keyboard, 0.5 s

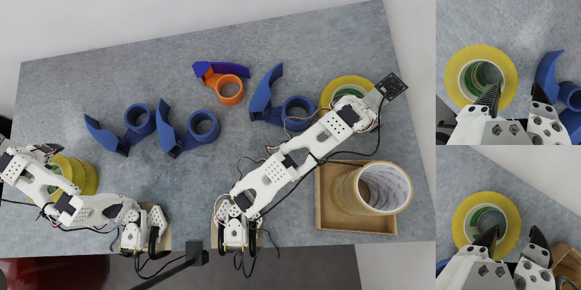R 205 628 220, 44 83 35, 58 4 -82, 46. L -509 570 134, -25 95 20, 54 -4 84, 46. Camera 700, -19 95 25, 98 19 0

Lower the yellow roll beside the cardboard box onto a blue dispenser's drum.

R> d2 f36 s5 e1 L> d1 f34 w4
